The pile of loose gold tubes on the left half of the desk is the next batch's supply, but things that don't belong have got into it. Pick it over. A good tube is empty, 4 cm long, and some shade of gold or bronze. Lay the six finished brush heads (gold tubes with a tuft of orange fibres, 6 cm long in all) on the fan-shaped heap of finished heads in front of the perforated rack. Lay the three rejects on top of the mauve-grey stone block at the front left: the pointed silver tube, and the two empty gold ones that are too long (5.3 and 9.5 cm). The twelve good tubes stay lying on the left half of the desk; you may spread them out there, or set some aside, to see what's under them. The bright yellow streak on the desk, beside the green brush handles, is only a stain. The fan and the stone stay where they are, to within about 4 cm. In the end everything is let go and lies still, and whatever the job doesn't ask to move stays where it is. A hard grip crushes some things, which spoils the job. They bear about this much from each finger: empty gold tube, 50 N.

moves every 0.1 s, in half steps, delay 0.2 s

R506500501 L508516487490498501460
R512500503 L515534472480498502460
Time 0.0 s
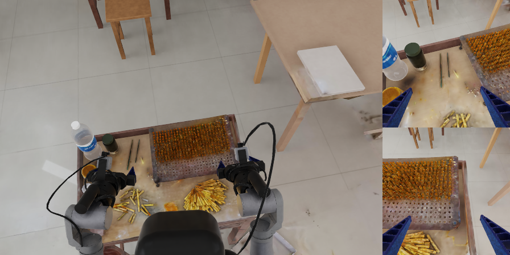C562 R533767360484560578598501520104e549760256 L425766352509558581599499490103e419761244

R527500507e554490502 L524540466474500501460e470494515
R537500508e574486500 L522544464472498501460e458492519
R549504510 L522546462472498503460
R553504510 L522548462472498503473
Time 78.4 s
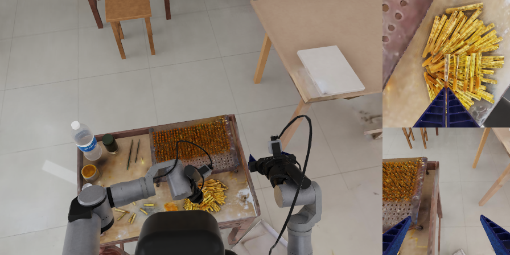C562 R561767366484560578598501520104e572753256 L497806335525596512567492426006e423725301

L498500498
L494484495
L491470495
L490460497500502500513
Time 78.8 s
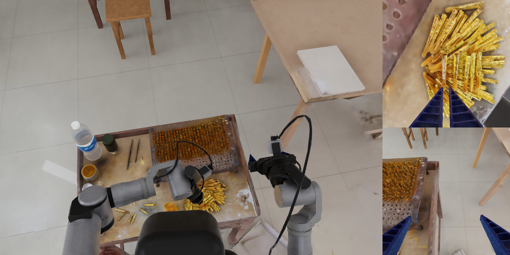C562 R561767366484560578598501520104e572753256 L496806334525596512567492426010e423725301

L493458495500502500513
L496476498500500500507e492500499
L500494500e498508496
L502504498
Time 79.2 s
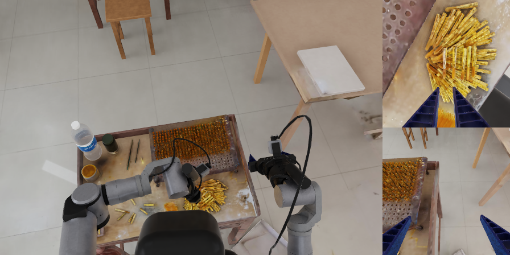C562 R561767366484560578598501520104e572753256 L494798334524596512567492426022e420722302

L500502498
hold
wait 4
L476494497502510500490
L455488493502518502490
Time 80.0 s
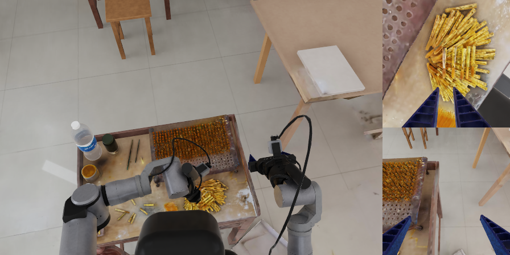C562 R561767366484560578598501520104e572753256 L494798333524596511567492426023e419723302

L439490489500520504495
L435494487500522504500
L431498488502522504500
L433498486502524502500
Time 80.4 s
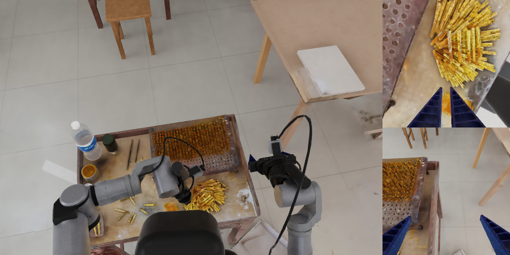C562 R561767366484560578598501520104e572753256 L484796332524597509556494418014e411721301

L433500486500524502500
L433500488500522502500e449498474
L435498489502522502500e451498472
L433500486502522504500
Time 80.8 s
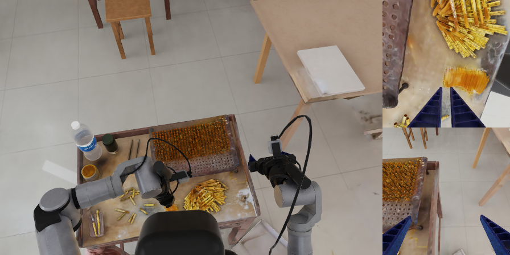C562 R561767366484560578598501520104e572753256 L469796330522597506541496409014e399718297

L431500486500524504500
L431500486500524502500
L433502488502522502500
L433502488502522502500
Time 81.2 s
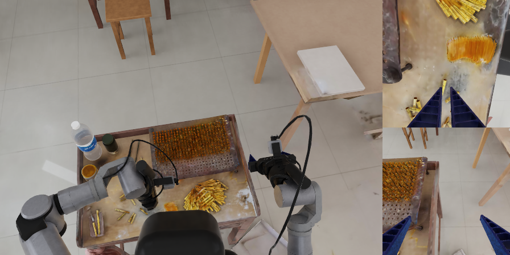C562 R561767366484560578598501520104e572753256 L453796327520598502521498402014e388715291

L433504488500522504500
L433504488500522504500
L433504486502522502500e466492464
L433506486502520502500e468494464
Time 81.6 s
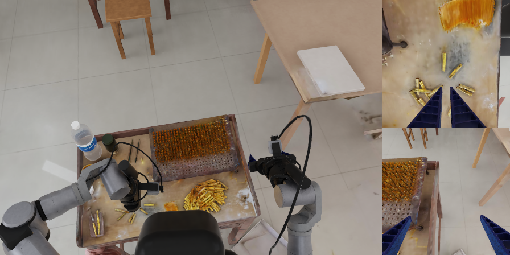C562 R561767366484560578598501520104e572753256 L440797325518598500506499400014e381712286

L461504492500512502500
L468504494500510502500
L464506494500512502500
L460508493500510502500
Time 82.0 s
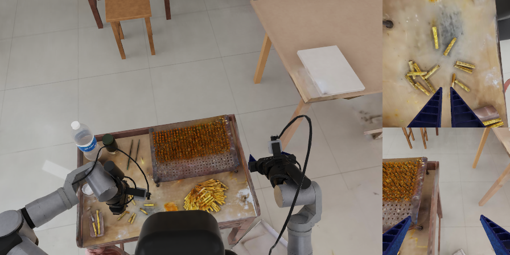C562 R561767366484560578598501520104e572753256 L429797323516599499492500400014e375710280

L474506495500508500500
L480510496500506500500
L484512496500506500500
L487512494500506502500
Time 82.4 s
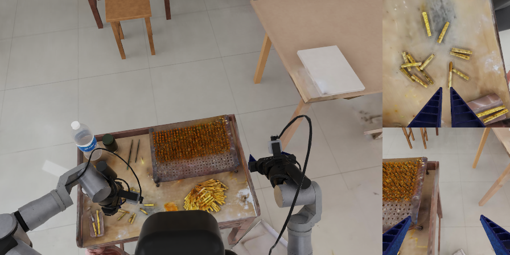C562 R561767366484560578598501520104e572753256 L422799322515599498484500401014e373708277

L488510497
L488510497500504500500
L488510497
L489510495500504502500
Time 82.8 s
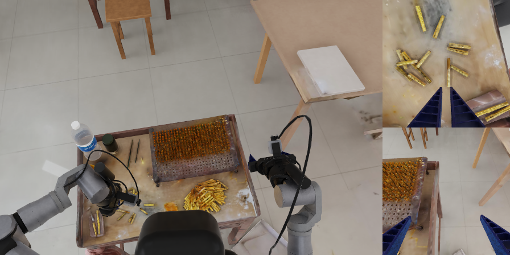C562 R561767366484560578598501520104e572753256 L420801322514599498480500402014e373709276

L490508497
L494504497e500490504
Le500490504
hold
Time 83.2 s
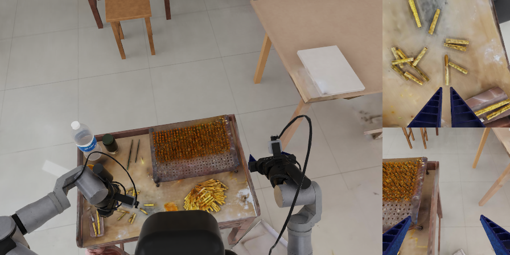C562 R561767366484560578598501520104e572753256 L418802321513599497478500403014e372708276

hold
hold
L504516500
L506530501
L504538496
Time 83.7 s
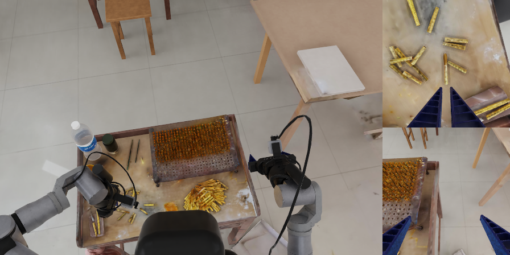C562 R561767366484560578598501520104e572753256 L418803321513599497478500402014e372708276

L502538496
L502534496
L502528496
L500520496
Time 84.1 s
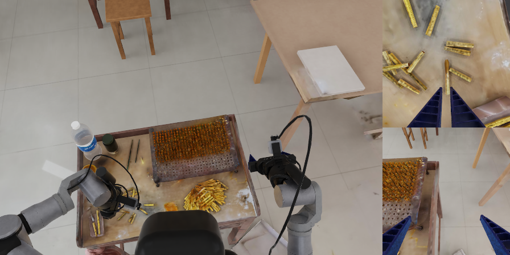C562 R561767366484560578598501520104e572753256 L419809321514599498478501402014e374712277

L500516498e505496509
L500510498500500500491e503490510
L498502500500500500491
hold
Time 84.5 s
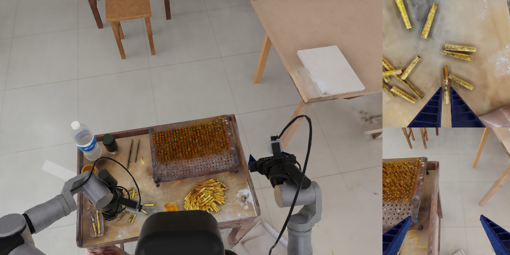C562 R561767366484560578598501520104e572753256 L420813321514599497478500402011e375713278

L500498500
L500488500
L500478500
L500462500500500500506
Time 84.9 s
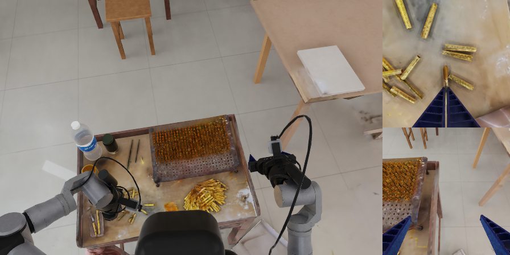C562 R561767366484560578598501520104e572753256 L419813321514599497478500402005e375712278

L502450502
L502448504e492462503
L502452504e494464503
L500474502
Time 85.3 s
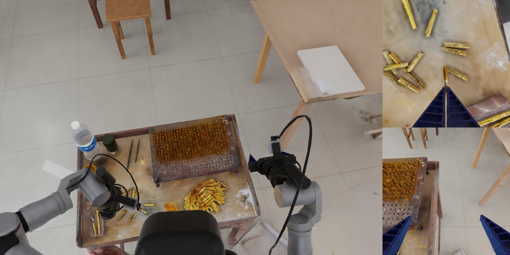C562 R561767366484560578598501520104e572753256 L419804321514599497479500402005e373707278

L500492500
hold
hold
L520492502500494500500
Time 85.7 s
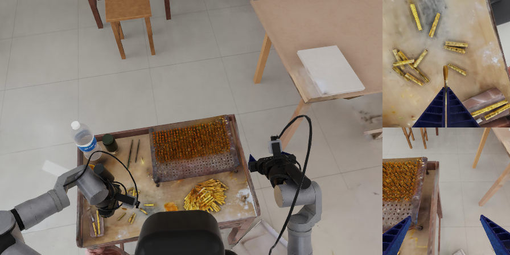C562 R561767366484560578598501520104e572753256 L419801321514599497478500402005e373704279

L540488505498488498500
L561488511500486496500
L565492511500482498500
L569494510500484496500
L567496512500484496500
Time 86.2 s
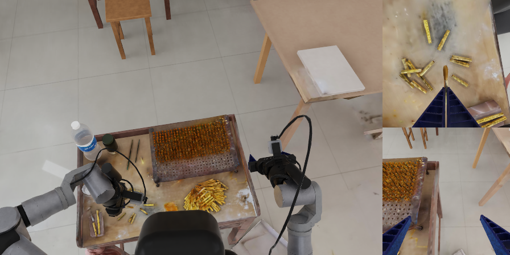C562 R561767366484560578598501520104e572753256 L428799322515599498489500401005e375705282

L565496511500482498500
L567496512500480498500
L567498512500482496500
L565498511500482496500e538532522
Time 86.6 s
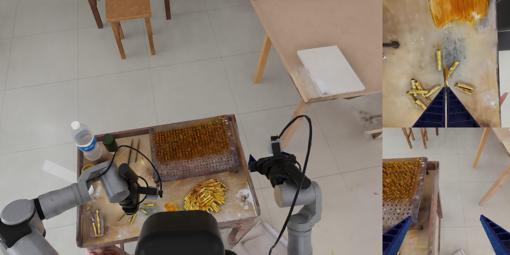C562 R561767366484560578598501520104e572753256 L442798324517598500503499400005e382709288

L565498511500482496500e540532521
L567500510498480496500
L565502509498480498500
L565500513500482498500
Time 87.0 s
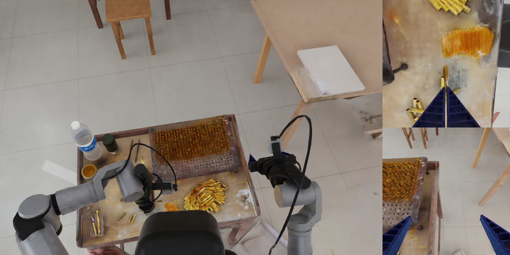C562 R561767366484560578598501520104e572753256 L458798326520598502519498402005e391715293

L565500511500482498500
L563502511500482498500
L563504511500482496500
L563504509500480496500
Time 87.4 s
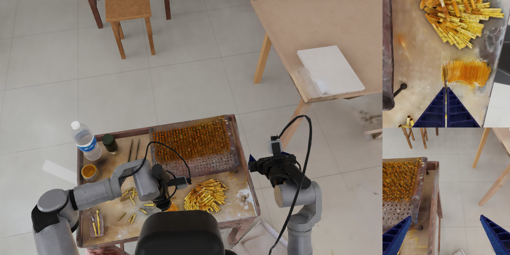C562 R561767366484560578598501520104e572753256 L470798328521598505532498405005e400719297

L565504509498480498500e557526509
L565506509498482498500e560526507
L565508511498480496500
L561510511500480498500
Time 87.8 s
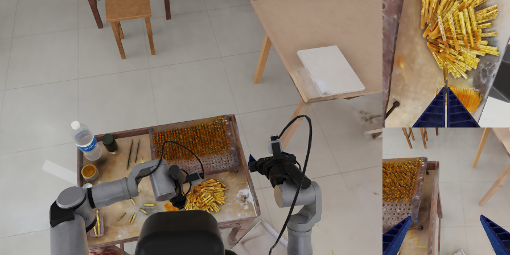C562 R561767366484560578598501520104e572753256 L484799330523597508545497411005e411723300

L559512511500482498500
L553516508500484498500
L540522507500486498500
L530524505500490498500
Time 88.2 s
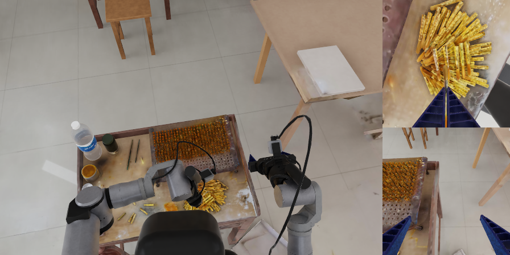C562 R561767366484560578598501520104e572753256 L497801332524597510557495418005e423726301

L516522504
L506520499
L502514500500500502514
L500508498498500500506
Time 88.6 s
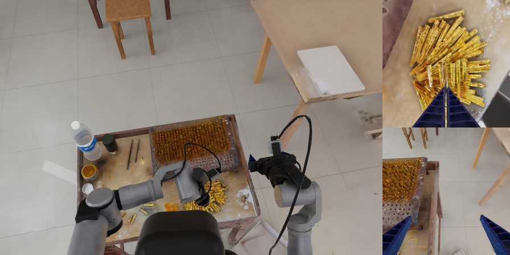C562 R561767366484560578598501520104e572753256 L502805333524596512562494422005e429728300

L498500500
L498496500
L496482498
L493468495
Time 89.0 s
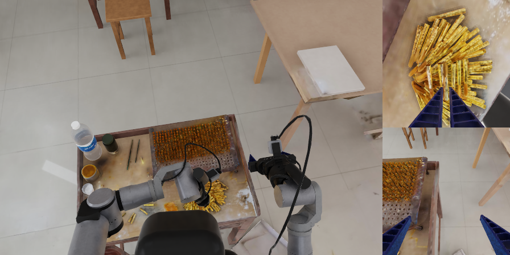C562 R561767366484560578598501520104e572753256 L502806333524596512562494422011e429728300

L492458497502500500512e485476512
L493456495502502500512e485474512
L494476497500502500507
L500492498
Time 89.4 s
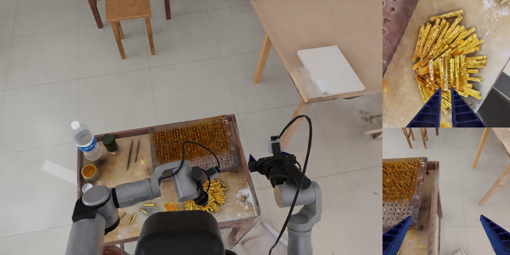C562 R561767366484560578598501520104e572753256 L501800332524596512562494422019e426725301

L500498500
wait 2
L496484498
L493468495
L493448493502500500507
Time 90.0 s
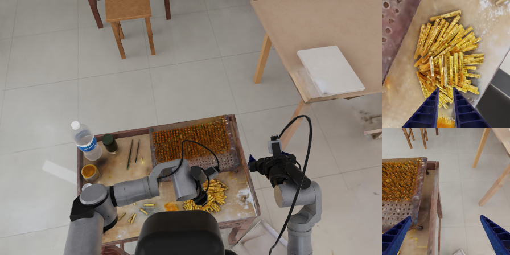C562 R561767366484560578598501520104e572753256 L500797331524596511562494422022e425723303

L491438489502502500507
L493434487
L492436485
L496442481
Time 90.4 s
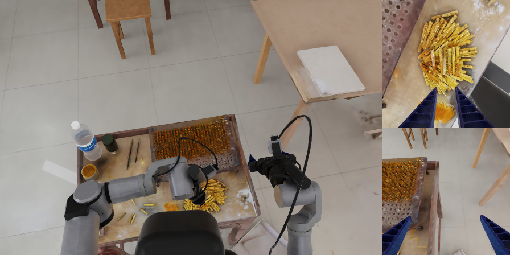C562 R561767366484560578598501520104e572753256 L498787329524597511562494422029e422719304

L498446482
L499468488
L500490498
hold
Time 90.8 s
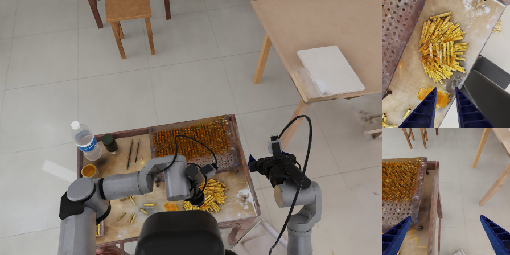C562 R561767366484560578598501520104e572753256 L497775326524596512561494421029e420715305

hold
hold
hold
hold
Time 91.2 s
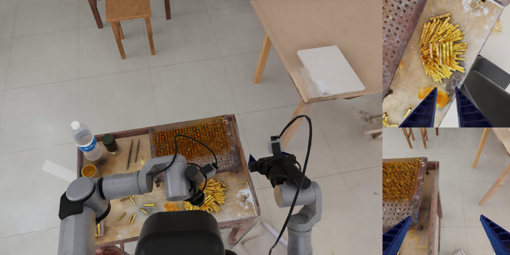C562 R561767366484560578598501520104e572753256 L497775325524596512561494421029e420715305

hold
hold
hold
hold
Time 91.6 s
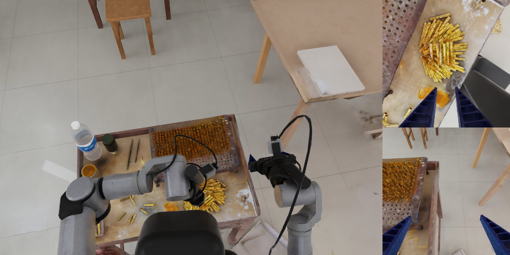C562 R561767366484560578598501520104e572753256 L497775326524596512561494421029e420715305

hold
hold
hold
hold
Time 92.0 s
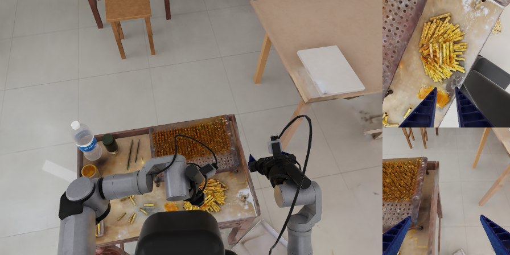C562 R561767366484560578598501520104e572753256 L497775326524596512561494421029e420715305

done
